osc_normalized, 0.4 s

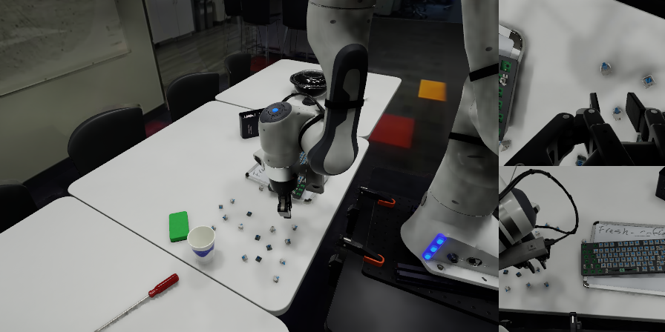R 356 16 85, -9 -16 -98, -32 94 -13, 34. Camera 154 567 689, 41 -68 -60, -87 -50 -2

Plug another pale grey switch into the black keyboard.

[-0.082, 0.146, -0.150, 0.080, 0.091, 0.405, 0.24]
